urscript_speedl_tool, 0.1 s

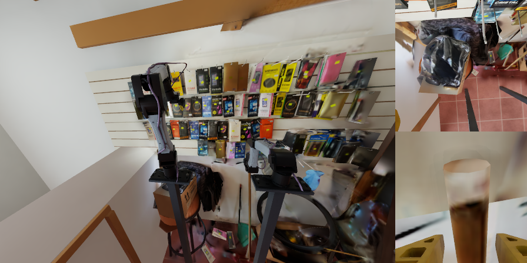R 454 684 894, 40 31 86, 91 -7 -40, 39. L -158 117 730, 10 89 44, 98 -1 -20, 94. Camera 672, -3 36 93, 100 7 0

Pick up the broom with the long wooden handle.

speedl(in_tool([-0.003, 0.002, -0.005, 0.00, 0.00, 0.00]), a=5) # right
rq_move(176) # right
speedl(in_tool([0.000, 0.000, 0.000, 0.00, 0.00, 0.00]), a=5) # left
rq_move(0) # left
